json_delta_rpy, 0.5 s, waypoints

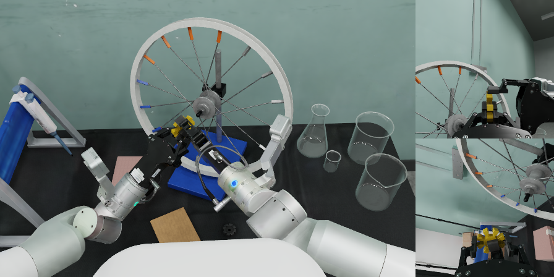R 544 90 304, 78 63 -1, 19 -25 -95, 49. L 551 103 297, 57 -64 51, -75 -66 2, 9. Camera -8 4 890, 67 6 -74, 5 -100 -3

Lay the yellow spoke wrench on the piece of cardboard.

{"right": {"position": {"x": -0.1, "y": 0.7, "z": 0.8}, "rotation": {"roll": 0.1, "pitch": -0.1, "yaw": 0.1}, "grip": 0.95}, "left": {"position": {"x": 0.0, "y": 0.2, "z": 1.6}, "rotation": {"roll": -0.1, "pitch": 0.0, "yaw": 0.0}, "grip": 0.00}}
